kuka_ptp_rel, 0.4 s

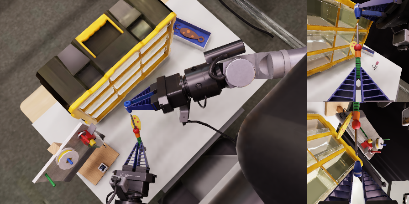R joints -7 -42 44 -112 -94 11 62, 314 29 296, 43 85 -31, -56 52 65, 19. L joints 7 42 -49 -81 8 -44 63, 230 89 190, 62 -78 -9, -72 -61 32, 11. Camera 178 82 1016, 14 -14 -98, -71 -71 0

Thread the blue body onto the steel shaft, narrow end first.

R: PTP_REL {A1 0.07, A2 0.06, A3 0.10, A4 0.00, A5 -0.15, A6 -0.18, A7 0.10}
R: GRIP(0.0)
L: GRIP(0.0)
